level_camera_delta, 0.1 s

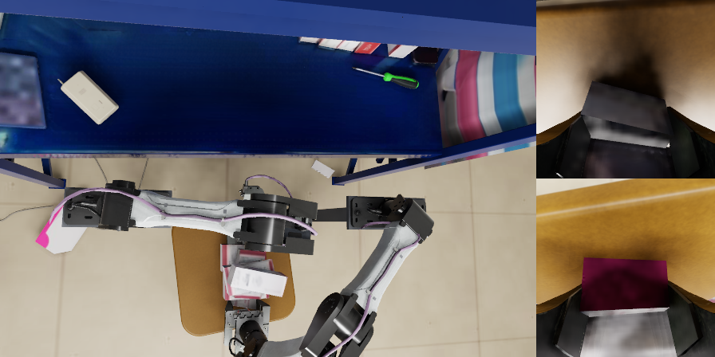R 192 1101 -227, -9 96 25, -100 -9 -1, 71. L 193 1100 -41, -11 99 1, 99 11 3, 72. Camera 849, 24 96 11, 97 -24 0

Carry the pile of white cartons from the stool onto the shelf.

R501480503501501499460 L500482499500501500460
